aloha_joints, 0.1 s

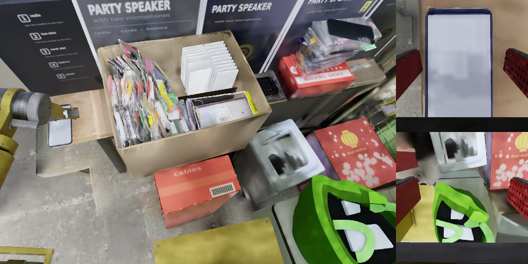R joints -58 84 -109 117 25 -143 -148, 411 -428 248, 1 -1 -100, 3 -100 1, 83. L joints -121 -82 111 -57 -11 61 -17, 672 484 14, 41 2 -91, 4 -100 0, 81. Camera 223 185 749, 40 -18 -90, -20 -97 11
[-2.111, -1.427, 1.942, -0.993, -0.184, 1.064, -0.303, 0.98, -1.011, 1.465, -1.905, 2.040, 0.433, -2.500, -2.583, 1.00]

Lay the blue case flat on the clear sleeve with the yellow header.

[-2.102, -1.421, 1.939, -1.008, -0.188, 1.068, -0.299, 0.99, -1.011, 1.465, -1.905, 2.040, 0.433, -2.500, -2.583, 1.00]
